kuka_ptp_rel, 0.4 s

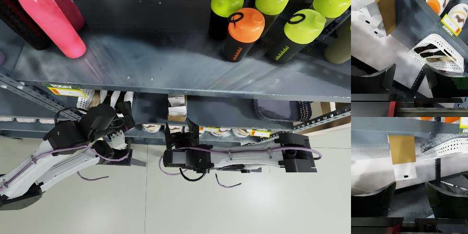R joints 93 81 46 -31 49 -112, 136 -11 146, 74 31 -59, -29 95 13, 87. L joints -48 35 46 -63 -12 109, 173 218 193, 55 -31 -77, -28 80 -53, 87. Camera -59 -11 831, 31 1 -95, 5 -100 0

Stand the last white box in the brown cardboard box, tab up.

R: PTP_REL {A1 -0.02, A2 -0.09, A3 0.14, A4 -0.26, A5 -0.11, A6 0.22}
R: GRIP(87.0)
L: GRIP(87.0)
